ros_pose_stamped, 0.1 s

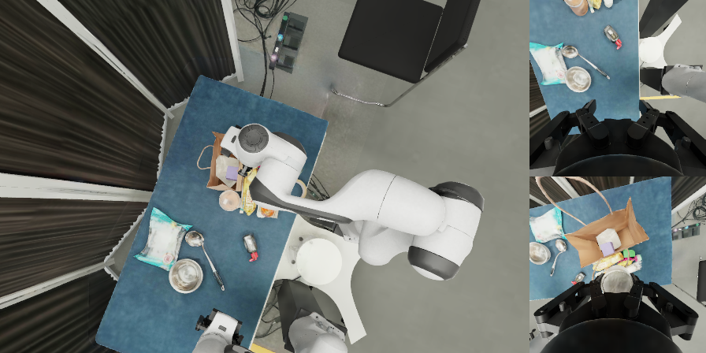R 458 -272 333, 3 4 -100, -9 -99 -4, 51. L 332 245 309, -1 1 -100, -100 3 1, 85. Camera 362 -160 1422, 3 -7 -100, -91 -40 0
right_pose: {position: {x: 0.4578, y: -0.2719, z: 0.3329}, orientation: {x: -0.999, y: 0.047, z: -0.016, w: 0.022}}
right_gripper: {position: 0.0506}
left_pose: {position: {x: 0.3321, y: 0.2454, z: 0.3094}, orientation: {x: 0.698, y: -0.716, z: -0.006, w: 0.002}}
left_gripper: {position: 0.0850}

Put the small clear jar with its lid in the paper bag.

right_pose: {position: {x: 0.5255, y: -0.2603, z: 0.3242}, orientation: {x: -0.995, y: -0.099, z: 0.002, w: 0.001}}
right_gripper: {position: 0.0113}
